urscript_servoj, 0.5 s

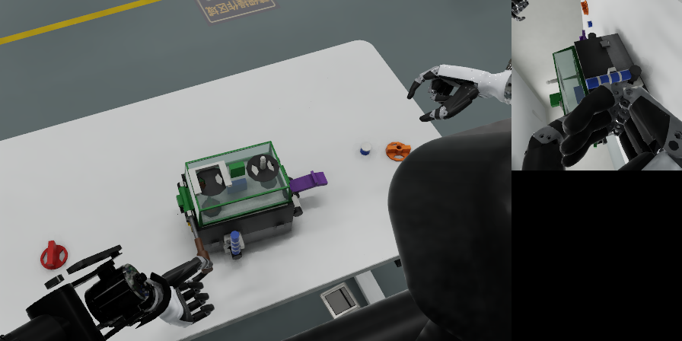R joints 35 -70 41 71 -60 29 18, 438 -354 242, 16 95 -27, 99 -16 -1, 49, tips -68 107 188, -74 177 204, -73 119 151, -92 124 140, -112 129 130. L joints -66 43 9 -100 -48 30 18, 348 107 111, 58 -78 -23, 1 29 -96, 19, tips 49 117 185, 52 173 195, 53 126 143, 74 131 135, 94 134 126. Camera -26 173 968, 51 -22 -83, -39 -92 0
servoj([0.6147, -1.2268, 0.7097, 1.2318, -1.0559, 0.5018, 0.3116]) # right
rq_move(120) # right
set_thumb([-0.068, 0.107, 0.188]) # right
set_index([-0.074, 0.177, 0.204]) # right
set_middle([-0.073, 0.119, 0.151]) # right
set_ring([-0.092, 0.124, 0.140]) # right
set_little([-0.112, 0.129, 0.130]) # right
servoj([-1.1547, 0.7445, 0.1624, -1.7378, -0.8462, 0.5262, 0.3197]) # left
rq_move(201) # left
set_thumb([0.049, 0.117, 0.185]) # left
set_index([0.052, 0.173, 0.195]) # left
set_middle([0.053, 0.126, 0.143]) # left
set_ring([0.074, 0.131, 0.135]) # left
set_little([0.094, 0.134, 0.126]) # left

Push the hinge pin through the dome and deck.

rq_move(109) # right
set_thumb([-0.068, 0.108, 0.188]) # right
set_index([-0.074, 0.176, 0.204]) # right
servoj([-1.1577, 0.7347, 0.1601, -1.7172, -0.8473, 0.5179, 0.3340]) # left
rq_move(255) # left
set_thumb([0.049, 0.116, 0.185]) # left
